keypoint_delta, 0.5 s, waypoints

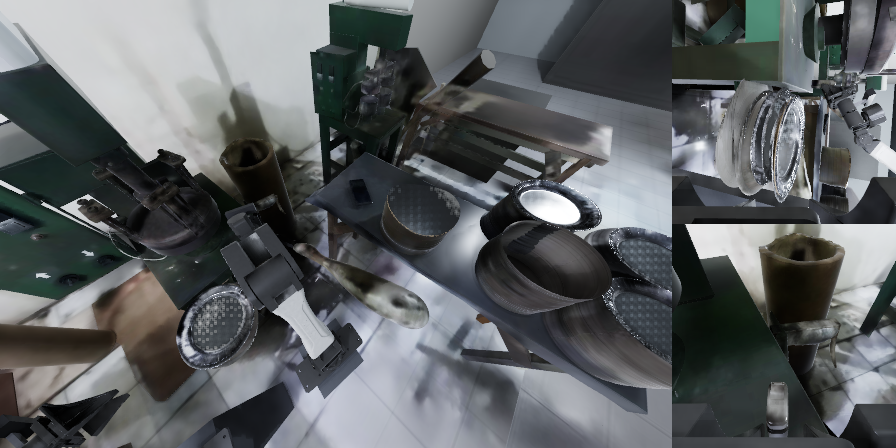R -329 654 422, -39 45 80, 90 -1 44, 36. L -553 641 -92, 37 31 87, 18 -95 26, 51. Camera 674, 0 82 57, 100 0 0

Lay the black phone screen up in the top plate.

R520448452502498502494498499 L500500500499504499501495501
